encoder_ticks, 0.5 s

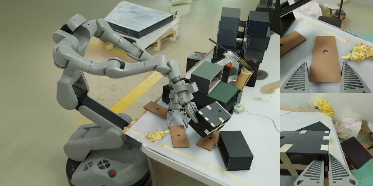R joints -8 23 7 -44 15 -57 -57, 799 -150 200, 60 -36 -71, -36 -92 15, 12. L joints 19 16 51 -53 -11 31 -49, 675 -50 28, 27 -62 -74, -92 -39 0, 110. Camera 927 -1468 1264, -28 78 -56, 94 34 0
1956,2305,2132,1543,2215,1403,1397,12,2259,2225,2624,1444,1919,2397,1486,110

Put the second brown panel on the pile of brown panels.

1956,2305,2132,1543,2215,1403,1397,0,2247,2205,2634,1497,1924,2369,1479,111
